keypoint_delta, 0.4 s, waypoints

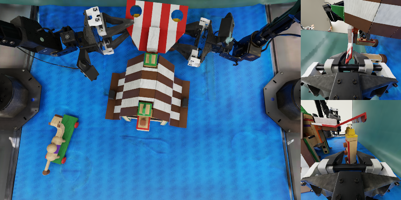R 84 612 335, -96 0 27, 27 0 96, 45. L -58 514 311, 97 -2 25, 4 100 -8, 20. Camera 678, 0 98 20, 100 0 0

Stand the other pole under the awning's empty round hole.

R500500500497500489505500515 L500500500500496500500505499
